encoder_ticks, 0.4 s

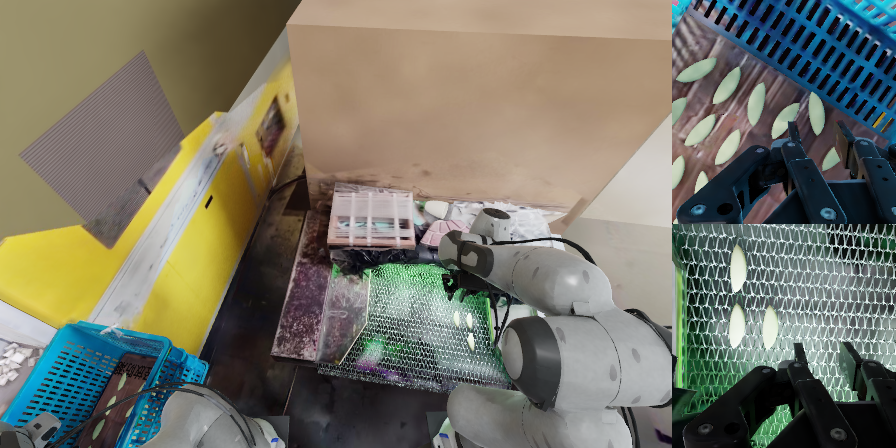R joints -23 -7 16 -146 8 125 -4, 379 -331 142, -23 12 -97, 14 99 8, 32. L joints -33 -36 126 -129 54 130 34, -46 796 21, -16 -12 -98, -37 93 -5, 31. Camera -77 33 1129, 62 1 -79, -2 -100 -3
1791,1968,2231,386,2143,3465,2004,32,1674,1638,3485,586,2664,3526,2433,31

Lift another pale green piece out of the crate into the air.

1792,1968,2231,386,2143,3465,2004,31,1613,1572,3558,643,2718,3518,2383,32
